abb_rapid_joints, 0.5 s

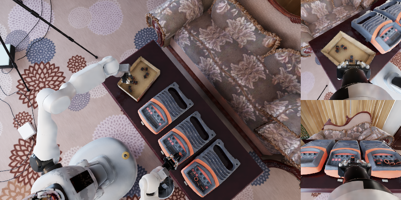R joints 14 34 -48 115 116 -25 61, 611 -181 92, 79 6 -61, 8 -100 0, 22. L joints 112 62 -30 -67 -110 24 45, 625 387 70, 28 -20 -94, -58 -82 0, 31. Camera 500 -24 1447, 11 16 -98, 84 -55 0
T_ROB_R: MoveAbsJ [14.1,33.5,-48.1,114.8,115.7,-24.7,60.7], vmax, fine, tool0;
T_ROB_R: g_MoveTo 21.7;
T_ROB_L: MoveAbsJ [111.8,61.9,-30.1,-66.5,-109.8,23.5,45.0], vmax, fine, tool0;
T_ROB_L: g_MoveTo 31.4;

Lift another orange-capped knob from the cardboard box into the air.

T_ROB_R: MoveAbsJ [16.6,32.7,-48.3,116.5,118.6,-25.1,62.3], vmax, fine, tool0;
T_ROB_R: g_MoveTo 31.3;
T_ROB_L: MoveAbsJ [118.6,62.6,-32.4,-63.4,-111.6,21.9,42.2], vmax, fine, tool0;
T_ROB_L: g_MoveTo 32.7;
